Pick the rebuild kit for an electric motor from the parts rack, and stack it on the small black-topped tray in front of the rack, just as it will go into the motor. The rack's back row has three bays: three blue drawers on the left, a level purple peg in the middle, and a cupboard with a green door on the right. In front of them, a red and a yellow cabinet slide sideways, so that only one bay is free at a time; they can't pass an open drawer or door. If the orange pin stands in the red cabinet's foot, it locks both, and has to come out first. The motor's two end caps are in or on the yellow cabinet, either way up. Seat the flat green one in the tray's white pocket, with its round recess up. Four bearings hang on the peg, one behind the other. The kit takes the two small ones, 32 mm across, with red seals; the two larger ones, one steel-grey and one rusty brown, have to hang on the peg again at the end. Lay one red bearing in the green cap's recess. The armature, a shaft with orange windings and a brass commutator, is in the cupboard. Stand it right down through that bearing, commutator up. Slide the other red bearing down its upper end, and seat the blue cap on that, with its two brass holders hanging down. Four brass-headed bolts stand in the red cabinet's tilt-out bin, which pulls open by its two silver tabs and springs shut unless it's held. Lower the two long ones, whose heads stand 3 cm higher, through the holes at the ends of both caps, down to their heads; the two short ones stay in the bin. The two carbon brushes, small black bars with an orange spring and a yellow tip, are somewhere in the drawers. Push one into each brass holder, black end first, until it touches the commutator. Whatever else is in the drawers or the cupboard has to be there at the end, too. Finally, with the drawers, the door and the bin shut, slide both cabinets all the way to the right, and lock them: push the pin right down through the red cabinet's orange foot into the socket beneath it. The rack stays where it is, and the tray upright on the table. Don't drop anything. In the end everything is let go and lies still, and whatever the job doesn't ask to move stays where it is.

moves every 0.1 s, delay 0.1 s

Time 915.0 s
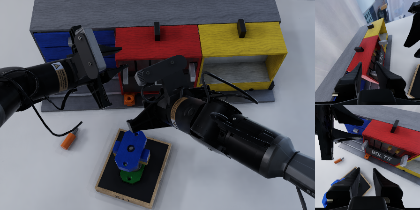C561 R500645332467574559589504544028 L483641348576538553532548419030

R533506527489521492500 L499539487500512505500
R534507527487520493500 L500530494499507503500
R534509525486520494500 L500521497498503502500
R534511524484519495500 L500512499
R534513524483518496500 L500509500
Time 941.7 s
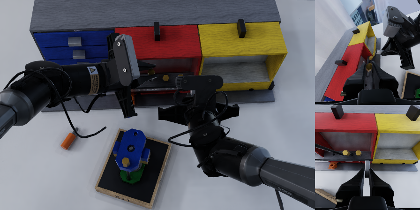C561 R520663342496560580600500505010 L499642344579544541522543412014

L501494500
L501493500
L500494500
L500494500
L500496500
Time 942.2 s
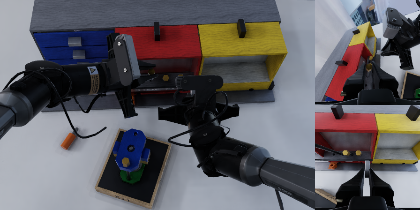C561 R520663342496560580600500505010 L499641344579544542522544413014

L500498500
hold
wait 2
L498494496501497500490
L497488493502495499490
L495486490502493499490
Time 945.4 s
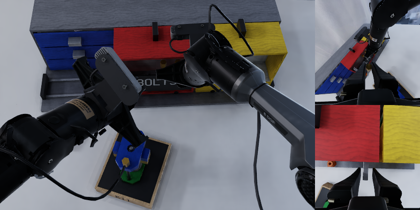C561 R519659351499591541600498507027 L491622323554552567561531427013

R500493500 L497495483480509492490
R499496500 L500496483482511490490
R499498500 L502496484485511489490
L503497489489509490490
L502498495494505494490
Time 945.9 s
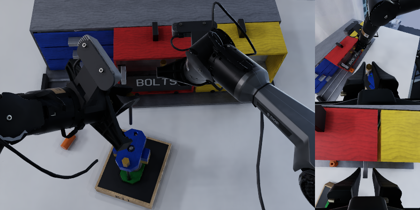C561 R519657351498591542600499507027 L490620316568558545553505415013

L502500500498502497490
L501504503
L500508504
L500511505
L500513505
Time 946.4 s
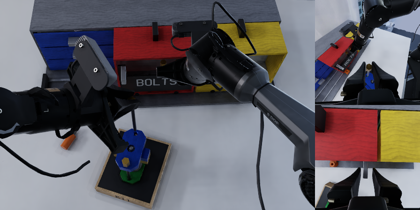C561 R519657351498591542600500506027 L491621315570557542550502414013

L500512506
L500509506
L500507505
L499506505
L499506505
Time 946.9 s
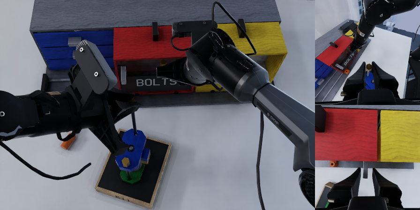C561 R519657351498591542600500506027 L491622315570557543551502414013

L500505505
L500505505
L500504504
L500504503
L500503502
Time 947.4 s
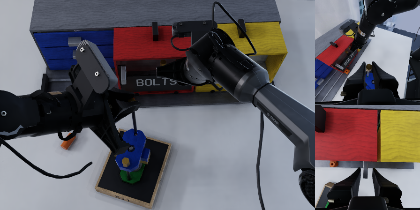C561 R519657351498591542600500506027 L491623316570557543551502414013

hold
hold
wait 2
L498503500
L497506500
L497505501
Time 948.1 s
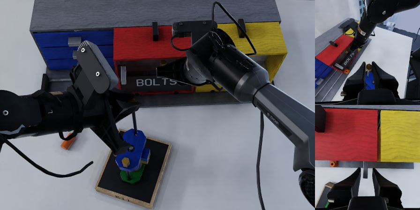C561 R519657351498591542600500506027 L491625316570557543551501414013

L498502501
L499503501
L499506501
L499507501
L499507501
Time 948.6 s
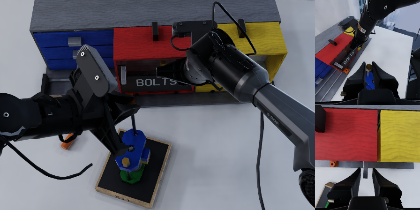C561 R519657351498591542600500506027 L490627316570557543551501414013

L500507501
L500507500
L500505500
L500503500
hold
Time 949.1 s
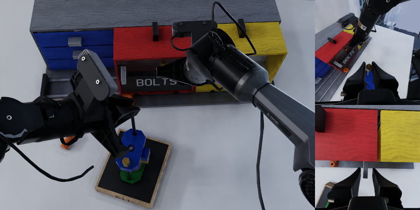C561 R519657351498591542600500506027 L490629316570557543552501414013

hold
hold
hold
L501506499
L502512499500500499490
L502516499
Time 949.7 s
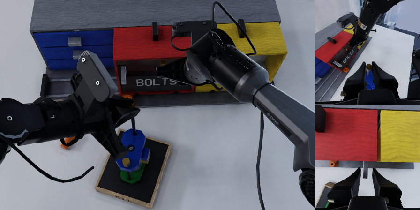C561 R519657351498591542600500506027 L490631316570557543552501415013

L503516499
L503523499500501499490
L503529499
L502523499
L502520499
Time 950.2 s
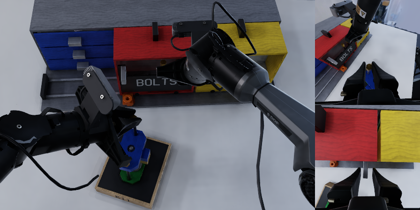C561 R519657351498591542600500506027 L491641316570557543552501415013

L503517499
L503518498
L503515498500502499490
L502509498
L503507498
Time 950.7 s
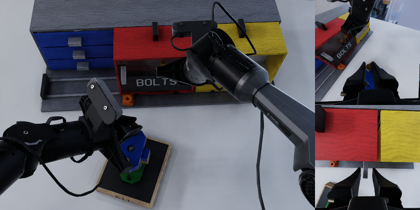C561 R519657351498591542600500506027 L491648316570556544552501415013

L503506498
L503507498
L502507498
L502507498
L502508498
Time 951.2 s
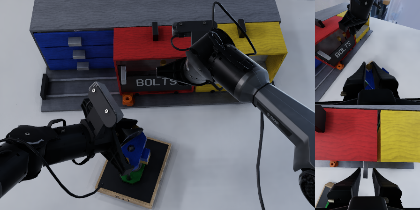C561 R519657351498591542600500506027 L491651316571556543552500415013

L501506498
L501502498
L502500498
L502500498
L501500498
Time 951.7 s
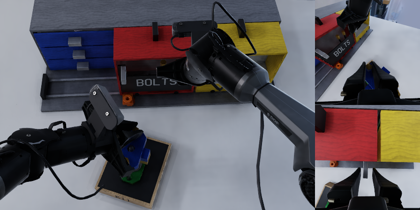C561 R519657351498591542600500506027 L491652316571556543552500415013

L501500498
L501500498
L501500498
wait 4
L501500499500500499514
L501500499500500499512
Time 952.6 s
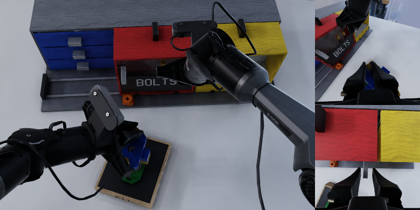C561 R519657351498591542600500506027 L491652316571556543551501414016

L501500499500500500508
hold
hold
hold
hold
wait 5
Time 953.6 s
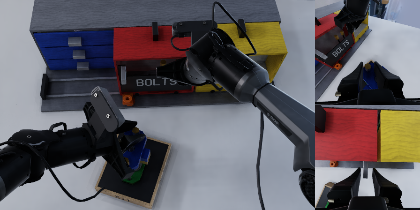C561 R519657351498591542600500506027 L491653316571556543551501414025

hold
hold
R503500501 L489491494
R506500501 L479482487500501499500
R506500501 L481483487
R508501501 L477490496498495500500
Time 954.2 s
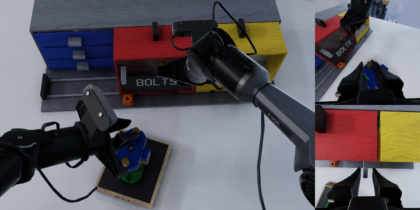C561 R519656351497591542600500506027 L487648314571555544552502414025

R509503501 L470496507497488502500
R509503501 L469497512498486502500
R507503502 L472498521498484502500
R507503501 L474498531499482502500
R507503502 L479498529499484501500
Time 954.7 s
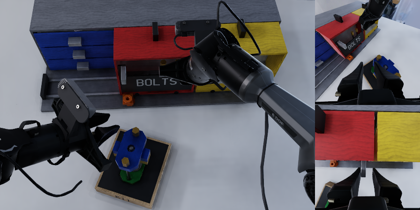C561 R520656351497591542600501506027 L477646320562558553565500424025

R504500500 L481500533499483501509
R500498498 L481502537499481501509
R500497498 L483503533499484501500
R500487493 L482503534500483500506
R501477489 L482503536500482500505
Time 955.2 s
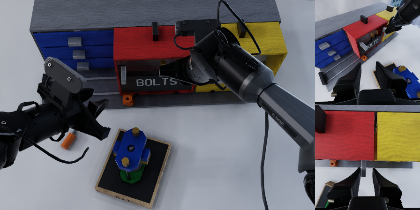C561 R520655351497591542600500506027 L470646333547559566581501441036

R501478489 L485503531500484499500
R504486483501500500500 L483503534500482499505
R506496477501500501500 L482503536500480498505
R506502480 L485503529500484498500
R506504479501501502500 L482504530501482499500
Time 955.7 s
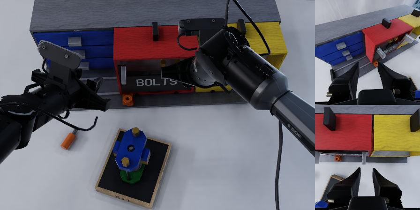C561 R521649343496591542600501506027 L464647347530558576593501462042

R508505476501501503500 L481505534502481499500
R507504482501501503500 L484504527501484499500
R503503492 L482505527503483499500
R500502499 L480506530505481499500
R500503500 L478506534507478499500
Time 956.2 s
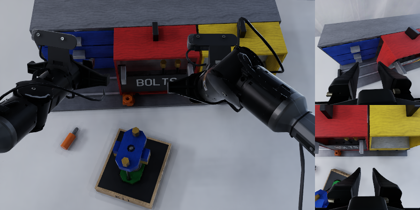C561 R524649336494590543600504504027 L458649359512556582599500486042

R500503500 L477504534509478500500
R500503501 L483505528506485500500
R500502501 L488507524504491500500
L494509521502497501500
L495510521
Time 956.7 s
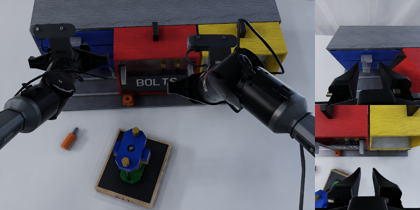C561 R523649336494590543600505504027 L453653370497550586600500504042

L494506514
L494504511
L494504511500500503500
L494504511500500503500
L494504511500500504495
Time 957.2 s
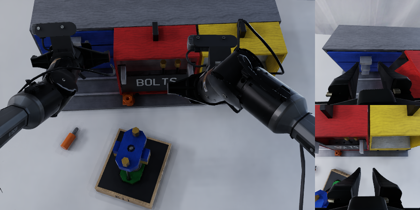C561 R523649336494590543600505504027 L453653371497550587600497505043

L494504511500500504495
L494504510500500504490
L495503511501500504490
L497504509500501504490
L499504509500501503490
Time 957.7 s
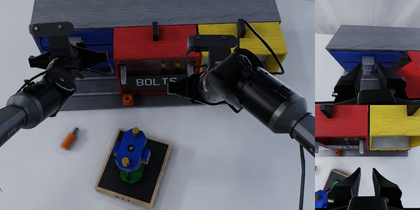C561 R523649337494590543600505504027 L452653371496550587600497507029

L500504509500502503490
L500503509500502504495
L498504508500501504490
L497505508500501503490
L496505508500501503491
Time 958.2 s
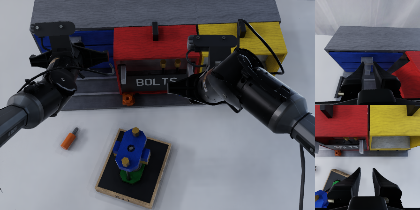C561 R523649337494590543600505504027 L453652371497549587600497505014

L495505507499500503493
L494504506500500504495
L493505505499500503495
L492505505499499503500
L491505505500498503500
